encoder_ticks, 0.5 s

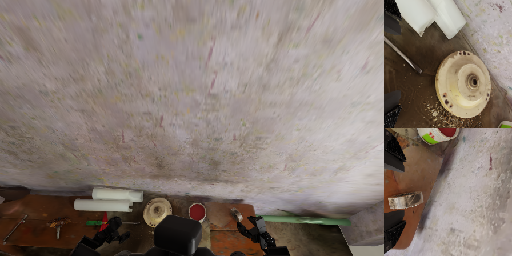R joints 53 -26 -39 -142 -26 39 31, 296 -352 189, 70 31 -64, 41 -91 0, 60. L joints 65 42 37 -133 13 23 -33, 257 385 129, 55 -29 -79, -67 -71 -20, 82. Camera -65 -45 1390, 69 2 -73, 4 -100 0
2647,1751,1607,429,1748,2496,2405,60,2789,2529,2468,539,2199,2308,1676,82

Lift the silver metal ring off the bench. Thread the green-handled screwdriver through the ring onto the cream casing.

2535,1617,1723,641,1798,2392,2472,60,2796,2755,2538,888,2106,2020,1496,50
